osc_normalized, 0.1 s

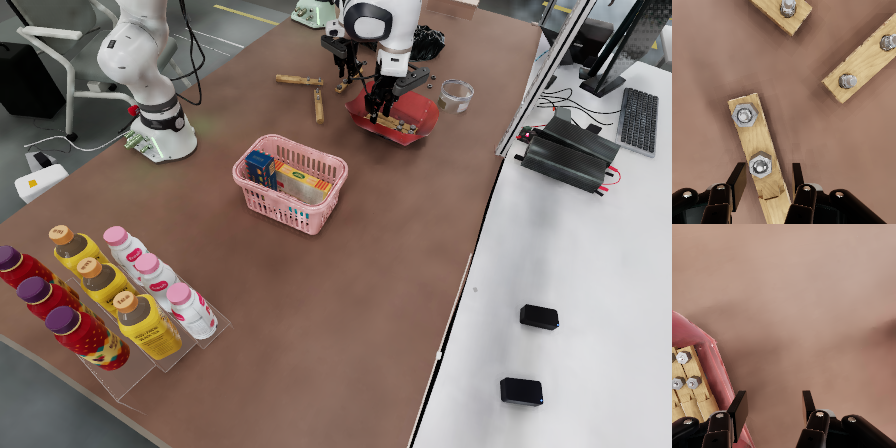R 598 -249 180, -1 0 -100, -37 -93 1, 50. L 332 99 37, -2 3 -100, -94 35 3, 44. Camera 847 -1137 852, -22 55 -80, 89 45 6

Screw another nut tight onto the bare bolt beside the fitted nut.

[0.000, 0.000, 0.000, 0.000, 0.000, 0.000, -0.11, 0.000, 0.000, 0.000, -0.005, 0.001, 0.003, 0.03]
